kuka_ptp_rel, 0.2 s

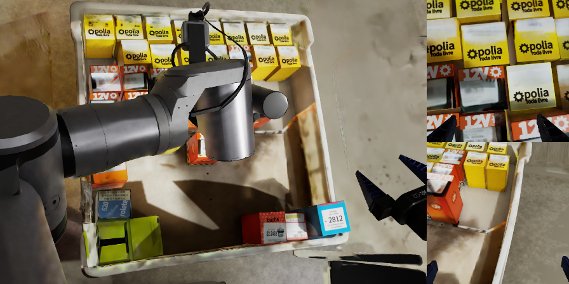R joints 49 -55 1 -131 -18 9 -70, 248 -322 239, 79 21 -57, 27 -96 2, 103. L joints -54 24 -69 -85 21 72 9, 431 30 142, 51 -1 -86, 2 -100 3, 70. Camera 139 210 845, 23 -31 -92, -7 -95 31

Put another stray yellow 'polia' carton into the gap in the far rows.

L: PTP_REL {A1 -2.99, A2 -5.30, A3 -4.93, A4 9.22, A5 -0.88, A6 -5.65, A7 -1.56}
L: GRIP(70.0)
